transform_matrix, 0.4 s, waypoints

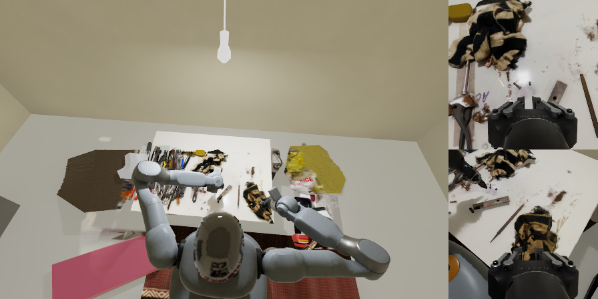R 377 -210 135, 40 30 -87, 59 -81 0, 24. L 487 58 50, 34 -3 -94, -13 -99 -1, 15. Camera -120 -14 1376, 56 3 -83, 8 -100 1
right matrix: 0.700 0.593 0.398 0.377 0.513 -0.805 0.297 -0.210 0.497 -0.003 -0.868 0.135; gripper: 0.024
left matrix: 0.932 -0.131 0.339 0.487 -0.127 -0.991 -0.033 0.058 0.341 -0.013 -0.940 0.050; gripper: 0.015

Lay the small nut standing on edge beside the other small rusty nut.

right matrix: 0.701 0.592 0.398 0.377 0.513 -0.806 0.297 -0.210 0.496 -0.004 -0.868 0.135
left matrix: 0.935 -0.099 0.340 0.510 -0.094 -0.995 -0.033 0.050 0.342 -0.001 -0.940 0.038
